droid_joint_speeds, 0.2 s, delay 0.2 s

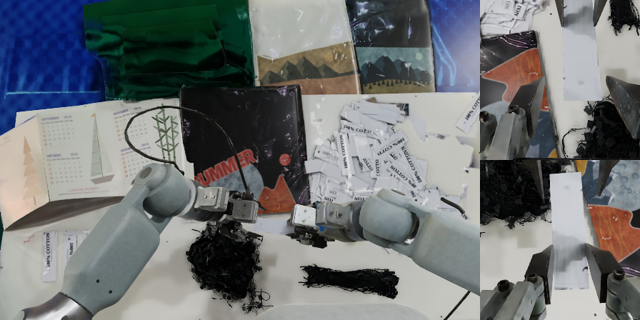R joints -38 41 -42 104 14 -33 -27, 286 -39 98, 7 50 -86, 99 -13 0, 30. L joints 56 -57 7 -90 15 8 64, 299 24 90, -9 -64 -77, -99 14 0, 56. Camera 102 71 1408, 25 0 -97, -1 -100 0

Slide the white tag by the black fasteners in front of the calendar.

[0.00, 0.00, 0.00, 0.00, 0.00, 0.00, 0.00, 0.74, -0.01, -0.01, 0.00, 0.01, 0.00, 0.00, 0.01, 0.74]
